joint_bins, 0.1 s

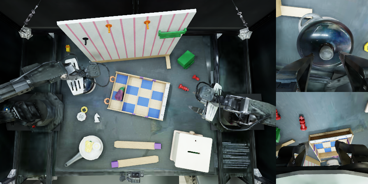R joints -16 -51 65 1 41 8, 55 -264 135, 15 55 -82, -92 37 8, 59. L joints 34 -12 39 1 62 18, 148 260 95, 1 1 -100, -97 -26 -1, 44. Camera 15 -2 855, 11 -1 -99, 0 -100 1

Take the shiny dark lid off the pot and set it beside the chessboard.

127 128 128 129 128 126 255 128 128 128 128 128 128 190
